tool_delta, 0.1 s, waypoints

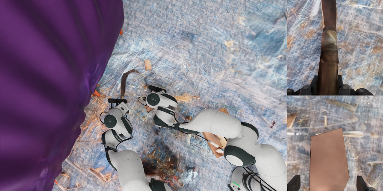R 79 1200 290, 7 98 20, 95 0 -32, 89. L -159 1193 241, 2 92 38, 100 0 -7, 35. Camera 1258, 0 96 27, 100 0 0

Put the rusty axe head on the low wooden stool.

R500500500500500501499 L500500500500500500465
